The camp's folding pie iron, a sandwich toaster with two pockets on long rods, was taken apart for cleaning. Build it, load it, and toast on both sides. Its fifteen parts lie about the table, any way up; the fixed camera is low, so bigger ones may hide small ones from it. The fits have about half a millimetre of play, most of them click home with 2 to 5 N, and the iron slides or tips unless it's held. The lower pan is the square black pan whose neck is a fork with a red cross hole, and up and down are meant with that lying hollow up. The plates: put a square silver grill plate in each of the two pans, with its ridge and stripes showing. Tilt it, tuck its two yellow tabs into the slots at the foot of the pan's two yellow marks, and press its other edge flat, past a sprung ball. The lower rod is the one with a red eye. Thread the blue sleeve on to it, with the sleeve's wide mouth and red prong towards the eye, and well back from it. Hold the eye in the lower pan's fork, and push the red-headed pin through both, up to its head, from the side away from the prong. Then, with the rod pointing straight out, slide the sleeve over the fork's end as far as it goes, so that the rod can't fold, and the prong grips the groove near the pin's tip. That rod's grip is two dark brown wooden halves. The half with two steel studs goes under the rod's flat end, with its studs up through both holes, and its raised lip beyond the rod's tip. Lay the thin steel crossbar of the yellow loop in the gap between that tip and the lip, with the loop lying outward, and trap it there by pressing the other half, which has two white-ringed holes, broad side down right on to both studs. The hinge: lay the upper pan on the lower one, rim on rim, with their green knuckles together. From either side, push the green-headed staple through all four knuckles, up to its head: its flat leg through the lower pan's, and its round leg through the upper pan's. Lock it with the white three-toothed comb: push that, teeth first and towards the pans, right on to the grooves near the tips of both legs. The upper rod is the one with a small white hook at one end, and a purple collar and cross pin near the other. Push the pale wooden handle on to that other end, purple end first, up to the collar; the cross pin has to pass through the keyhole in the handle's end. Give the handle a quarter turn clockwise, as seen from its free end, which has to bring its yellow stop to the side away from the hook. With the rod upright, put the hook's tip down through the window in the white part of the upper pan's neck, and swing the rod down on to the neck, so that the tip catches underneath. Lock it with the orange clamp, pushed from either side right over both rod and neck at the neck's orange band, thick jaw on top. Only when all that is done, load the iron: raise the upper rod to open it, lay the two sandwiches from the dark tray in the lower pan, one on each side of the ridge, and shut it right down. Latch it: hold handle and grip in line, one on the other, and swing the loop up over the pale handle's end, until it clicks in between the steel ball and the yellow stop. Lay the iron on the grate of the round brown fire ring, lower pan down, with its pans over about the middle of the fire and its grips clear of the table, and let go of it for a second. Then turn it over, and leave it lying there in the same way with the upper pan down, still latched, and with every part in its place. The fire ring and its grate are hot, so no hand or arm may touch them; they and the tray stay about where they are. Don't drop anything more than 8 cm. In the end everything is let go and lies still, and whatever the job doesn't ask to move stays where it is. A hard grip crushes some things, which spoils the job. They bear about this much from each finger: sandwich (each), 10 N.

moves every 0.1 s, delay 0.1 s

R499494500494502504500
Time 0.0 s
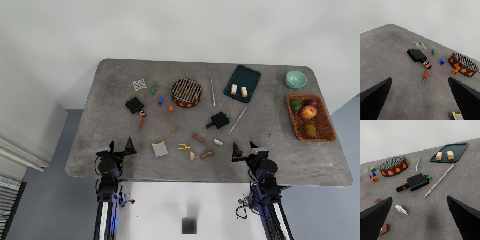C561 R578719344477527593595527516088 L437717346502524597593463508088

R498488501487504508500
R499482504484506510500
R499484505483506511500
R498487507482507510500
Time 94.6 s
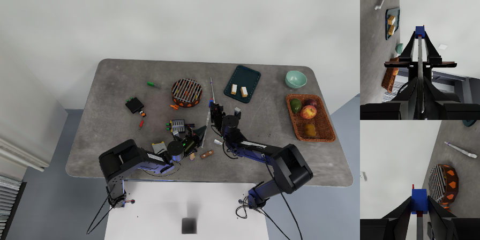C561 R542703387473519594519597486024 L534700354570497571481403514007

R508500503500504500490 L500500491
R510500504500505500490 L502500493
R510499504500505500490 L502500493
R508500503500504500490 L502499493
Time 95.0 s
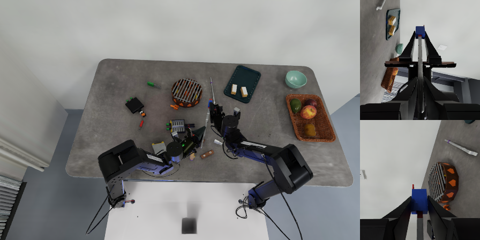C561 R542703386472519594519597486024 L533700353570497572480403515007

R506500502 L502499493
R503501501 L503497494
R502501501 L502496496
L501496497
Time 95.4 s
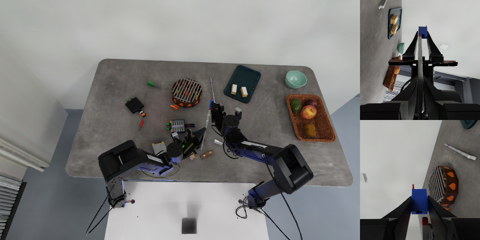C561 R543703387475519595518597486024 L533701352570498571481403516007

L500497498
L500498499
hold
hold
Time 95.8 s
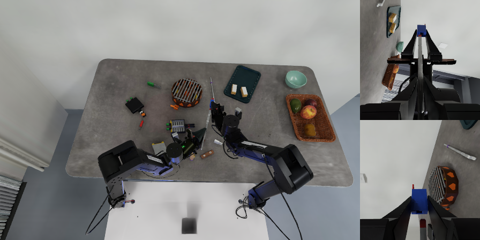C561 R544703387475519595518597486024 L534700351571497570480403515007

L501498502
L502496503501499500493
L503497504
L501500505
L501502505
L501504506
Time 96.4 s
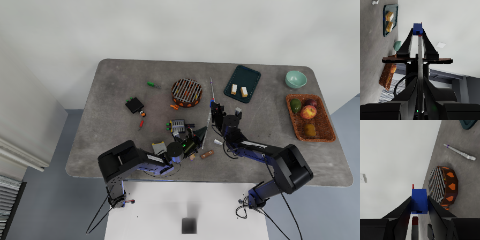C561 R544703387475519595518597486024 L534698352571495570479403514007

L501504506
L501505506
L502505506
L502505506
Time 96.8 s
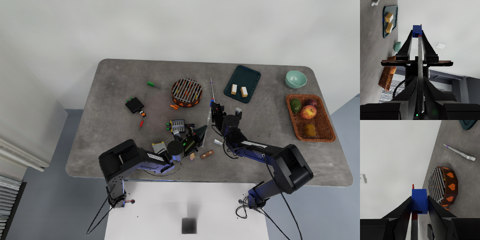C561 R544703387475519595518597485024 L535698354571495571479403514007

R498499499 L500504505
R496499499 L499504504
R496500499 L499504503
R496500499 L499504503
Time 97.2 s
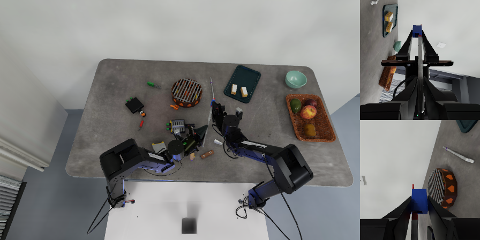C561 R545703388477519595518597485024 L535698354571495570479403514007

R496500498 L499504503
R497499499 L499504503
R497499499 L500503502
R497499499 L499503502
R496499498 L499503502
R496500498 L499502502
R497500499 L499503502
R497499499 L499502502
R497499499 L499502502
R497500499 L499502502
R497499499 L499502502
R497499499 L499502502
R496500499 L499502502
R496500499 L499501499
R497499499 L498500496
R497499498 L498500496
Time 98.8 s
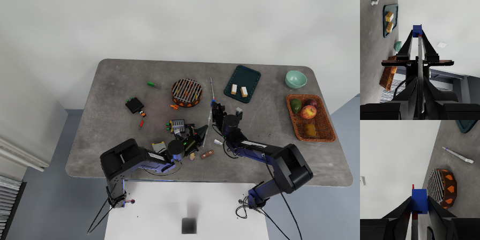C561 R545703388477519595518597485024 L535698354571496570480403514007

R498499499 L497500495
L497501494500501500493
L496502493
R504499501 L496501492
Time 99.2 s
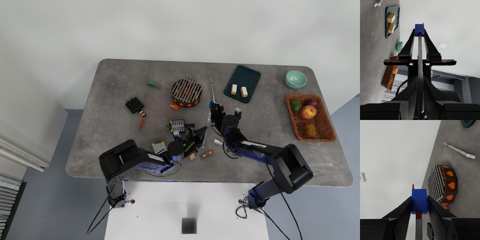C561 R543703387473519594519597485024 L534700353571497570481403515007

R506500502501503500490 L497499494
R508500503501504500490 L499498495
R508501503500504499490 L501496495
R508502503499504499490 L501495496
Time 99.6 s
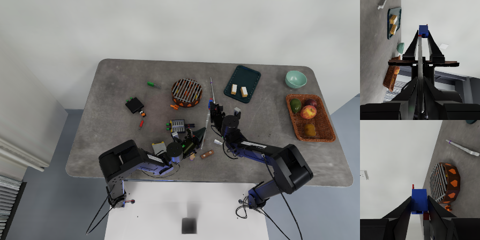C561 R542702387472518594518598487024 L533701352570498571482403515007

R505502502 L501495495
R503502501 L502494495501502498493
L502494495501502498493
L501494497
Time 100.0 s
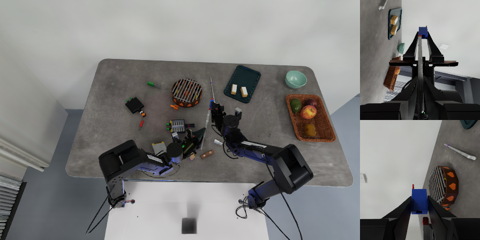C561 R543703387475518595518597486024 L533701352570498571482403515007

L501497498
hold
hold
hold
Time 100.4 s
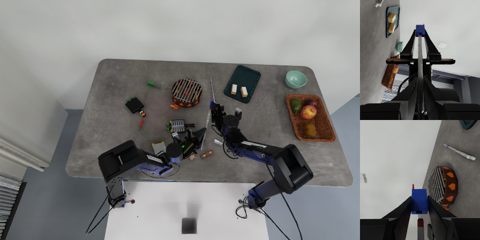C561 R544703387475519595518597486024 L533700351571496570481403515007

hold
L500499501
L500499503
L501499504
L501500506
L501501506
L501502506
